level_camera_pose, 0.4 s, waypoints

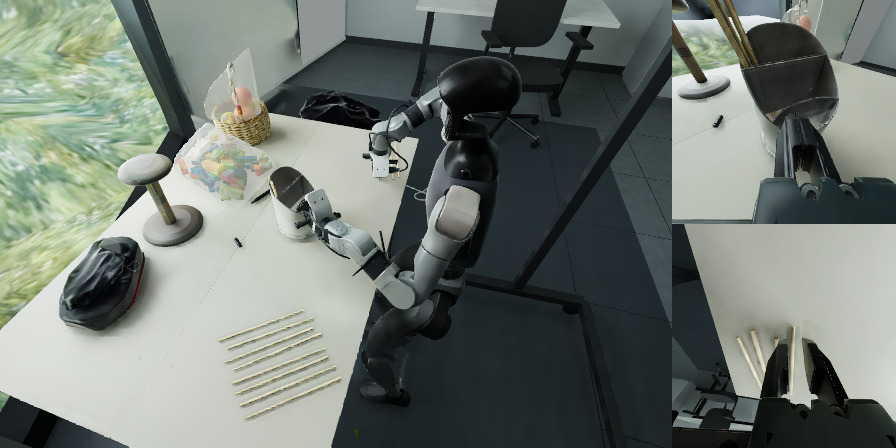R 147 739 937, 6 99 16, -100 5 5, 14. L -83 640 670, -55 22 81, 83 -1 56, 0. Camera 757, 0 72 69, 100 0 0
R537685484506599516400505505014 L479660417445522581583499556000

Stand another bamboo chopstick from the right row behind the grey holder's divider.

R537686484506599516400505505000 L480661417445525580582499557000
